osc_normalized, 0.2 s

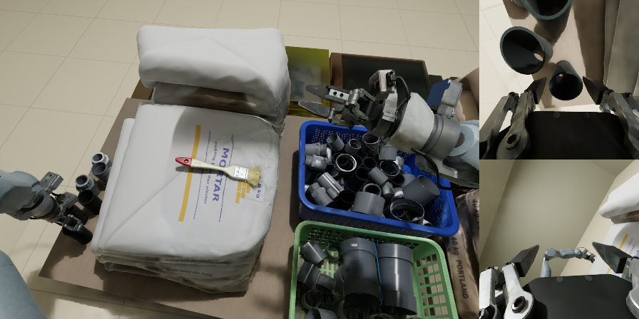R 483 -61 676, 18 98 9, 51 -2 -86, 101. L 355 598 85, 0 0 -100, -18 -98 0, 70. Camera 110 -5 1036, 53 8 -84, 14 -99 0

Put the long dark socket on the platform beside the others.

[0.000, 0.000, 0.000, 0.000, 0.000, 0.000, -1.00, -0.006, -0.001, 0.105, 0.000, 0.002, 0.004, -0.39]
